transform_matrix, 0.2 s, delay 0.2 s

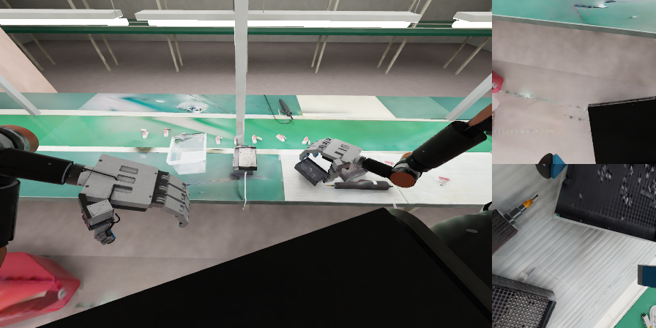R 490 -505 70, -2 -9 -100, -99 12 1, 112, tips -99 -37 149, -152 -186 137, -120 -198 136, -73 -187 139. L 366 205 269, 6 50 -86, 40 -81 -44, 134, tips -104 39 146, -151 196 132, -122 214 131, -90 226 131. Base. Head -17 49. Camera 128 -19 696, 62 -19 -76, -30 -95 0
right matrix: -0.118 -0.993 -0.024 0.490 -0.988 0.120 -0.094 -0.505 0.097 0.013 -0.995 0.070; gripper: 0.112; thumb: -0.099 -0.037 0.149; index: -0.152 -0.186 0.137; middle: -0.120 -0.198 0.136; ring: -0.073 -0.187 0.139
left matrix: 0.914 0.401 0.064 0.366 0.318 -0.806 0.500 0.205 0.251 -0.436 -0.864 0.269; gripper: 0.134; thumb: -0.104 0.039 0.146; index: -0.151 0.196 0.132; middle: -0.122 0.214 0.131; ring: -0.090 0.226 0.131
base: 0.000 0.000 0.000
head: -0.297 0.851

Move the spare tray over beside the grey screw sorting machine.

right matrix: -0.140 -0.990 -0.022 0.495 -0.985 0.142 -0.098 -0.502 0.100 0.008 -0.995 0.072; gripper: 0.109; index: -0.152 -0.186 0.136; middle: -0.121 -0.199 0.136
left matrix: 0.914 0.400 0.063 0.366 0.318 -0.806 0.500 0.204 0.251 -0.437 -0.864 0.269; gripper: 0.136; thumb: -0.103 0.039 0.146; index: -0.151 0.195 0.133; middle: -0.122 0.213 0.131; ring: -0.089 0.225 0.132
head: -0.296 0.849
